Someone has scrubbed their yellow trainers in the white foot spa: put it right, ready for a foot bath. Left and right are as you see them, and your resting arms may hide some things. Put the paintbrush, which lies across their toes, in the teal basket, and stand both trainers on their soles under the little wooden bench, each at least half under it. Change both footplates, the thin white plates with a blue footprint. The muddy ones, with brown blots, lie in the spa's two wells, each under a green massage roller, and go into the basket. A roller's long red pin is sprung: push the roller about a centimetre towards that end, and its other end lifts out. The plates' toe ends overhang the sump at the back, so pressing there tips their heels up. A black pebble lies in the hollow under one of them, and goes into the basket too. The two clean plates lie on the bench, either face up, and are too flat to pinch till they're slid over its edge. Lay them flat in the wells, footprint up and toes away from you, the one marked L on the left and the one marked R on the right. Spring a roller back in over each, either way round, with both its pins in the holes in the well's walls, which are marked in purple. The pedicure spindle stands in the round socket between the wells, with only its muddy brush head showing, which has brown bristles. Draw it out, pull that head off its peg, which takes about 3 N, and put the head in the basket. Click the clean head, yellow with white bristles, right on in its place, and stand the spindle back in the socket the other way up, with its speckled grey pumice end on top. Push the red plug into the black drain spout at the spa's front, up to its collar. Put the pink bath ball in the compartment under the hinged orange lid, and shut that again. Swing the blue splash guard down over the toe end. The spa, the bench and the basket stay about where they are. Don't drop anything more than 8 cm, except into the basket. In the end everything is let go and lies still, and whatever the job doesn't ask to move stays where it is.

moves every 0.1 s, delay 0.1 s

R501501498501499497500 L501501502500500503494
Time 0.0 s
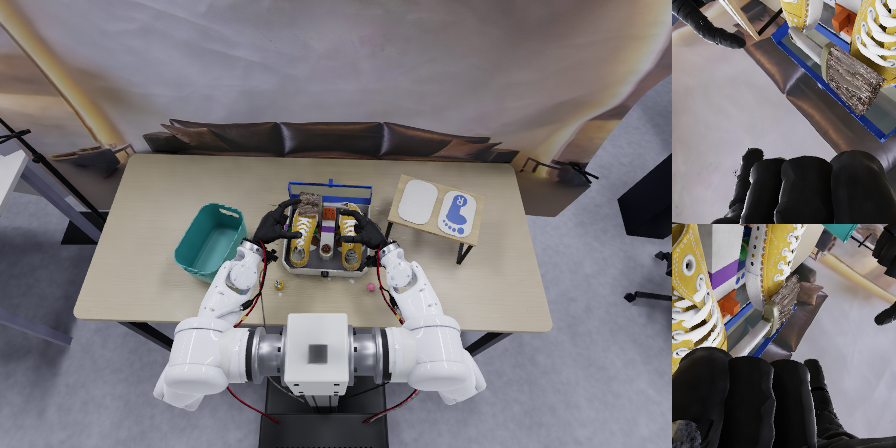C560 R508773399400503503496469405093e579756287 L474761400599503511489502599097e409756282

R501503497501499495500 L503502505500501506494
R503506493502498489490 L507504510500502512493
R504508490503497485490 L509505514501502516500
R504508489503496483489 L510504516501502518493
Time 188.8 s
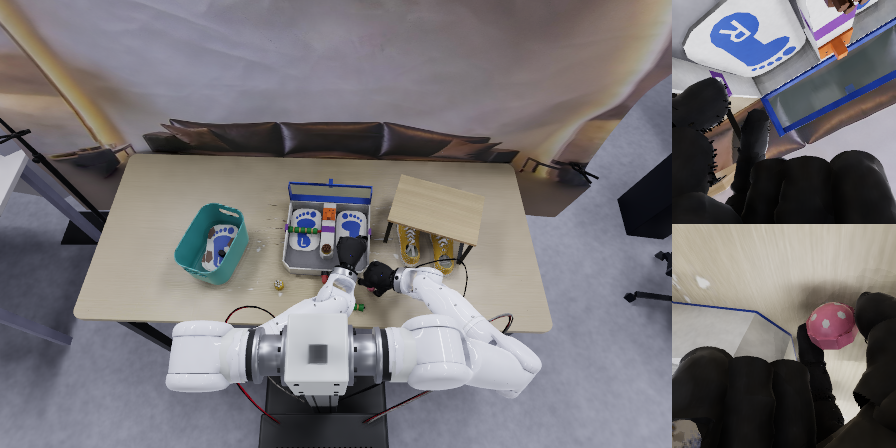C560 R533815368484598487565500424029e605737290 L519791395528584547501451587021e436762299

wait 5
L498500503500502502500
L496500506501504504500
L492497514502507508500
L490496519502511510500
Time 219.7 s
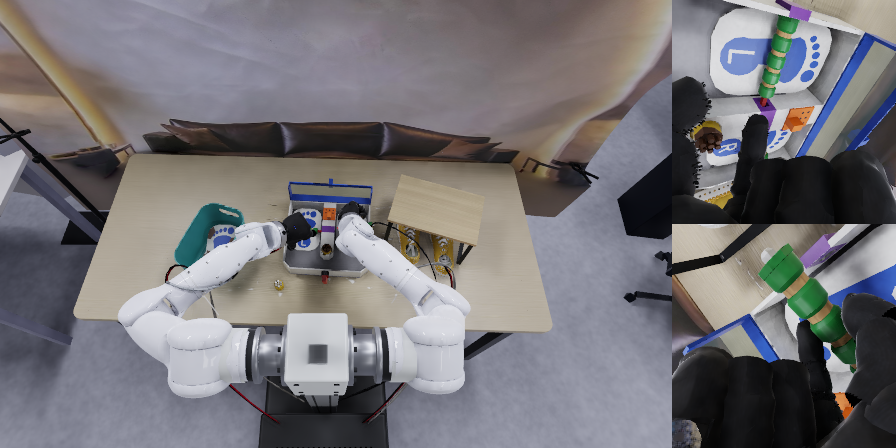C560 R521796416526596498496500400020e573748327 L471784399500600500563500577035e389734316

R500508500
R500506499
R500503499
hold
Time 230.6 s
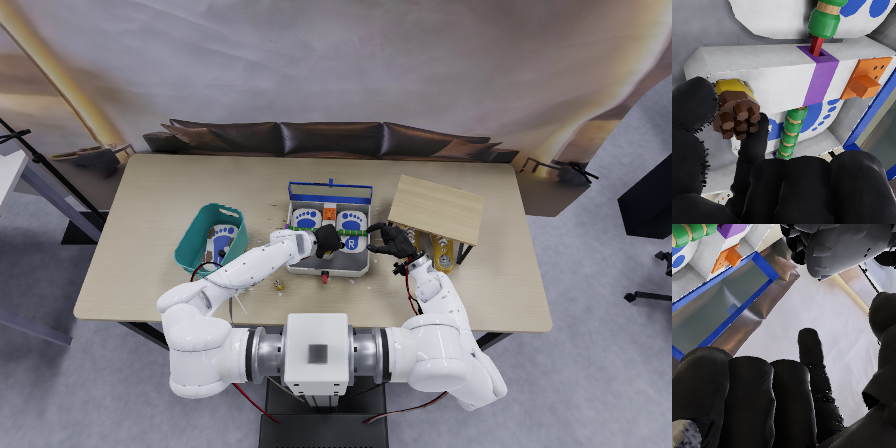C560 R529770391400500499501500400038e589751283 L495800398500600500574500567028e406743324

L500499501500500500495
L500499501500500500495
L500499501500500500507
hold
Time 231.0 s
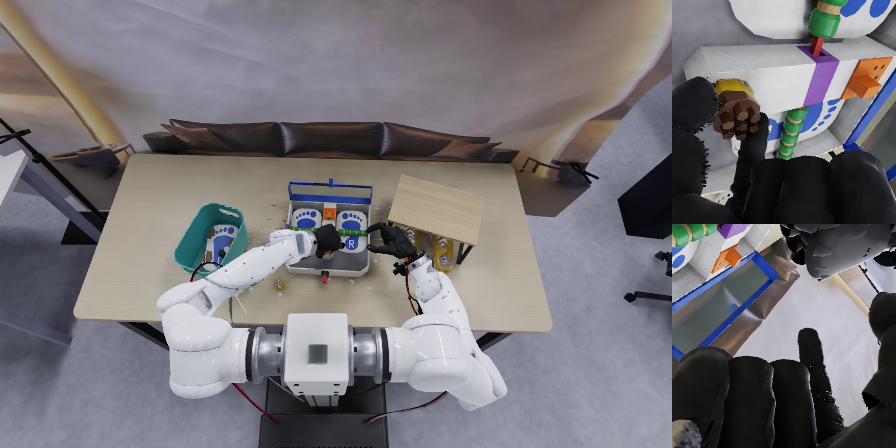C560 R529770391400500499501500400038e589751283 L495800398500600500574500567028e406743324

hold
hold
L500496500
L500492500
L500485500
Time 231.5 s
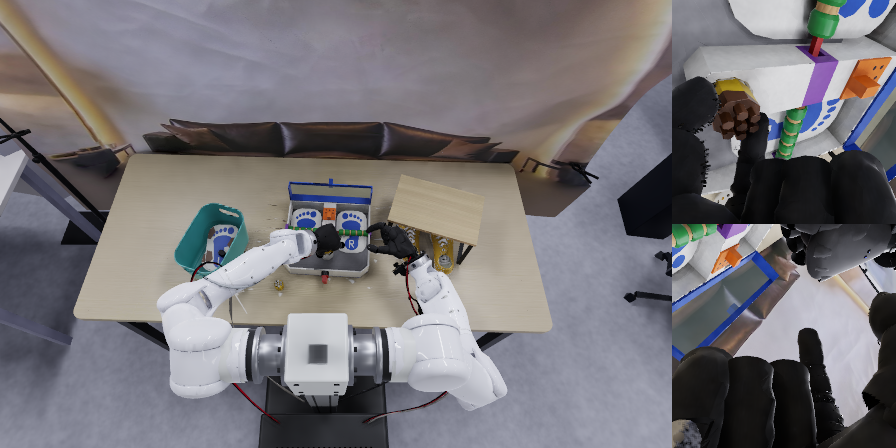C560 R529771391400500499501500400038e589751283 L495799398500600500574500568028e406742324

L500480500
L500479499
L501478499
L501478498
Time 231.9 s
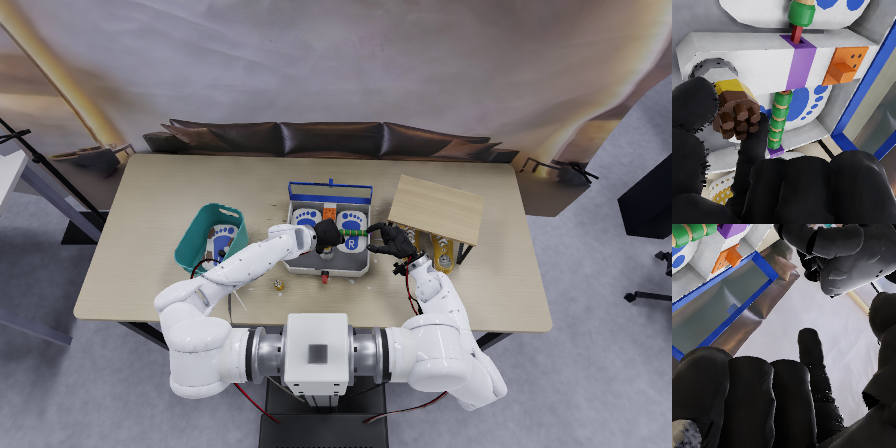C560 R529771391400500499501500400038e589751283 L495792398500600500574500568028e405741325

L501477498
L500479499
L500480499
L500489499
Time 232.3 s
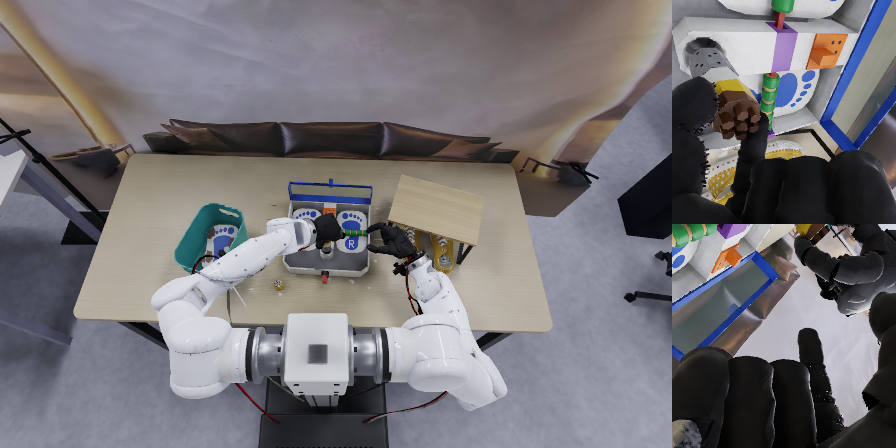C560 R529771391400500499501500400038e589751283 L495783398500600500574500568028e404739326

L500496499
L500501497
L500501497
L500501498
L500502498
L500502498
L500501498
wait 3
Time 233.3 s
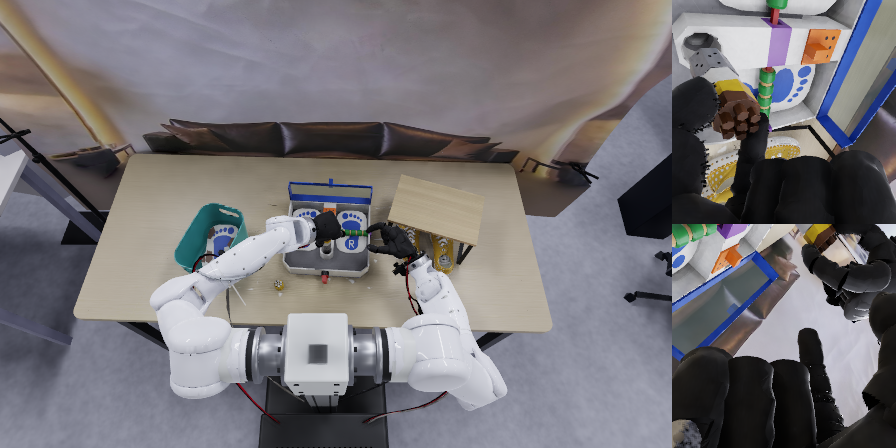C560 R529771391400500499501500400038e588751283 L495781398500600500574500567028e403739326

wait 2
R493500500 L499500500499499498490
R486500500 L499499499498498495490
R474498500 L498497500496496491490
R466498500 L497496499494494488490
R472497500 L496497500496495491490
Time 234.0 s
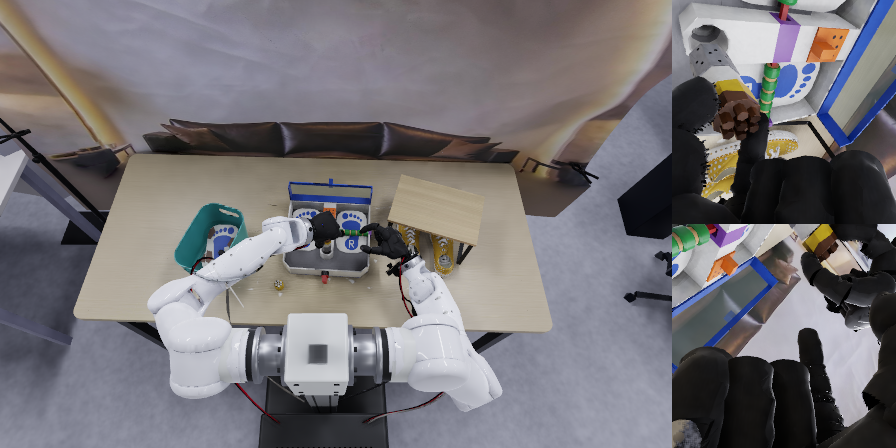C560 R522772391400501499501499400038e586753283 L495780397509599496571496570028e402740324

R480496501 L496497500496495489490
R484496502 L497495499494493485490
R488496501 L494496499492492484490
R496497501 L495496498492492484490
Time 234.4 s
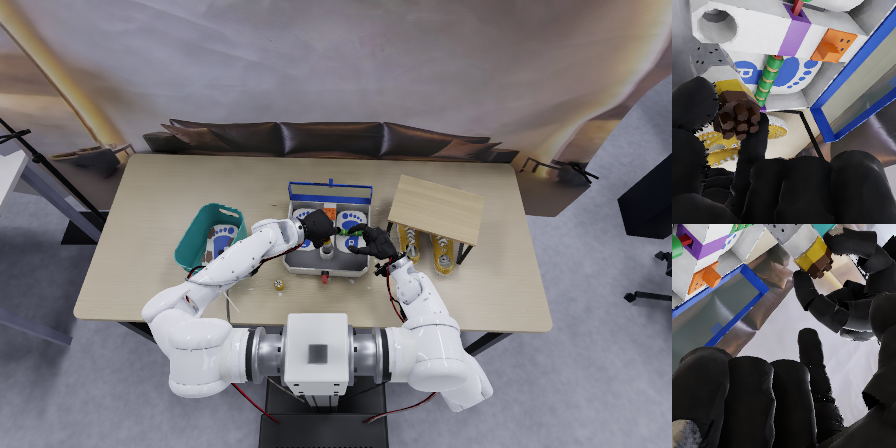C560 R514771390400501499501499400039e582755283 L494779396528595490564489576028e399741319

R500497501 L494497499493492485490
R500498501 L494498499492492485490
R500498501 L494497499492492484490
R500498501 L494497499493492484490
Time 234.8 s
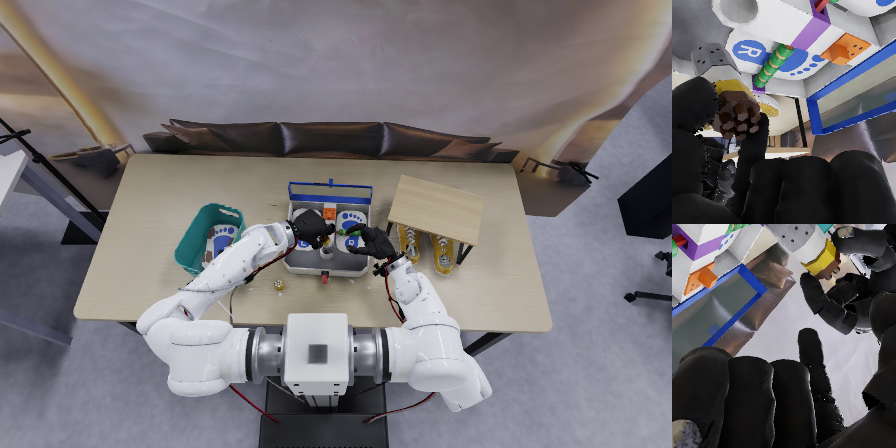C560 R513771390400501499501499400039e581755283 L493777395550585484553484583028e397743313

L494498499493492485490
L494498499492492485490
L494497499492492484490
L494498499492492484490
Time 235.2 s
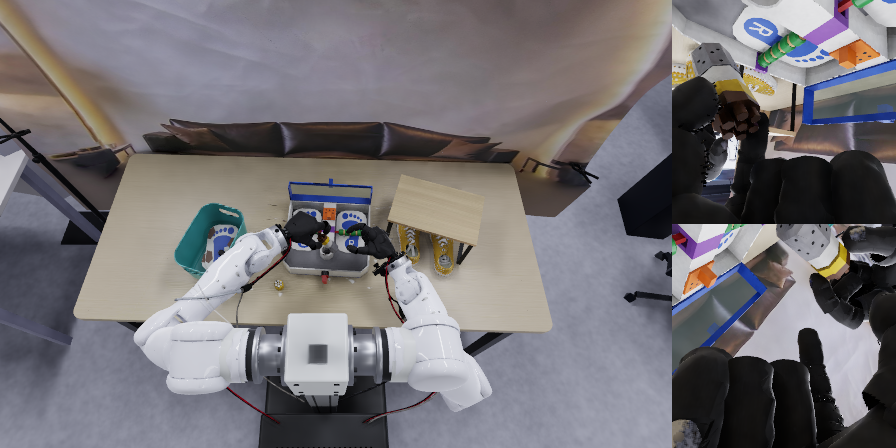C560 R513771391400501499501500400039e581755283 L492775394570569483540482590028e396745306

L494498498492492485490
L495498498492492485490
L495497498493492484490
L495498499493492484490
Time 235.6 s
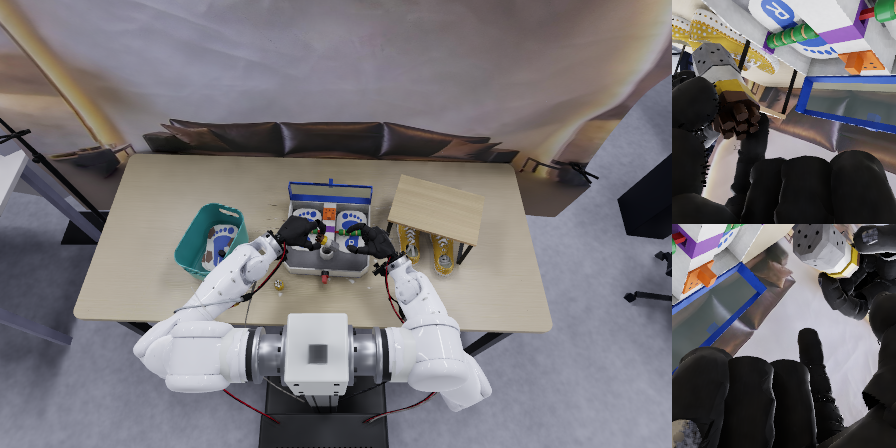C560 R513771391400501499501500400039e581755283 L490773393586549485526484595028e397748300

L495498498492492484490
L495497498492492484490
L495497498492492485490
L495498498492492485490
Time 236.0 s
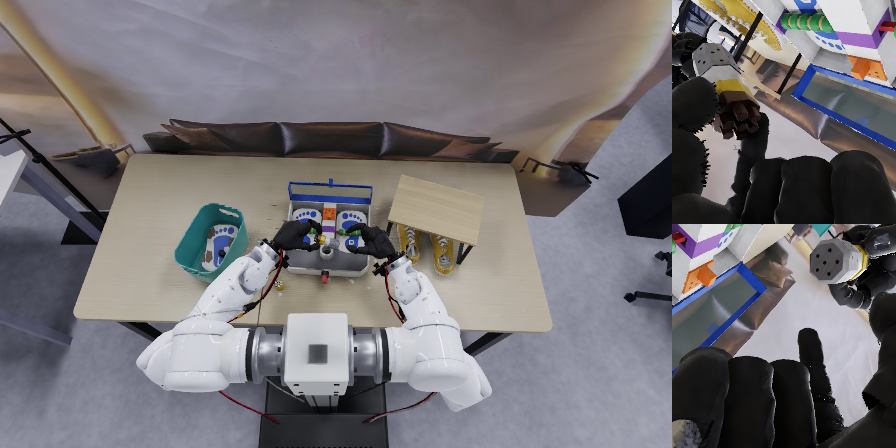C560 R513771391400501499501500400039e581755283 L489771392596526490513490599028e399751293

L495497498493492485490
L495498498493493485490
L496499498494495488490
L497500499496496492490
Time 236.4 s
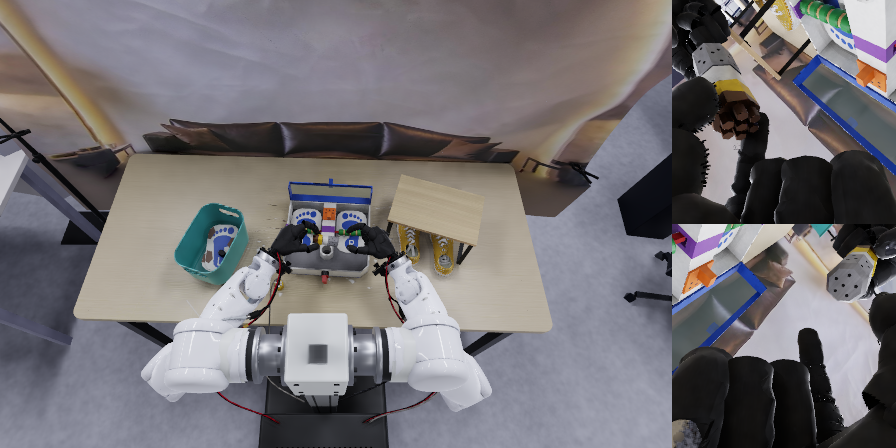C560 R513771391400501499501500400039e581755283 L488770390600505498502498600028e402753288

L498499501498498497490
L498500501
L498499502
L499499502
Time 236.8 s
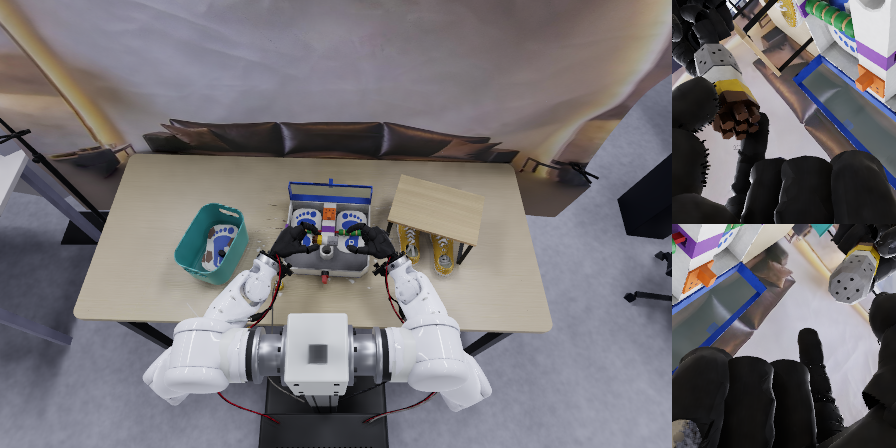C560 R513771391400501499501500400039e581755283 L487770390600500500500500600028e403754286

L499499501
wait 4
R495501499501501503500
R490501499501501505500
R482503499500501506500
R481502499501501505500
R481502499501501504500
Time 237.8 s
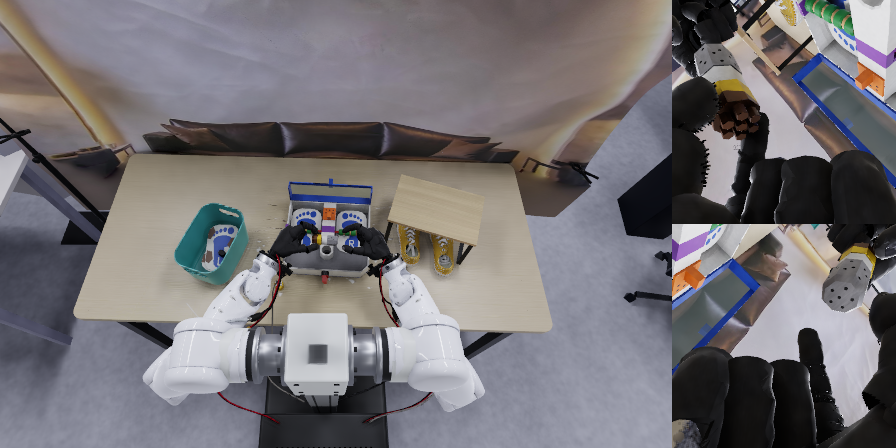C560 R509771390400494501499502400039e577757283 L487770390600500500500500600028e403754286

R490502500
R492501500
R492501500
R490501500
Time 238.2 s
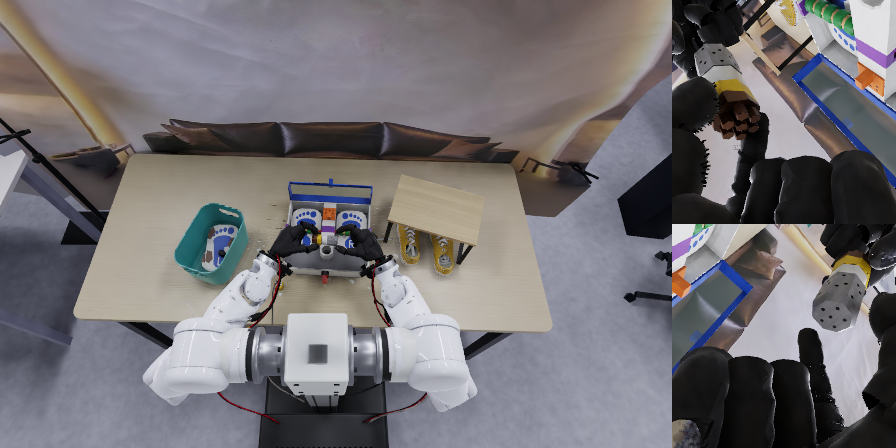C560 R504771390400492501498502400039e573759284 L487770390600500500500500600028e403754286

R491500500
R492500501
R493500500
R493500500
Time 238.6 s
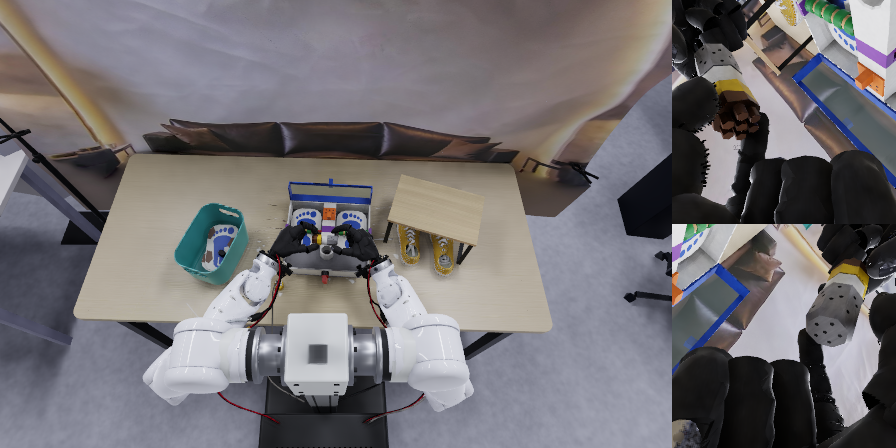C560 R501771390400492501498502400039e571759284 L487770390600500500500500600028e403754286

R495500500
R498500500
hold
hold
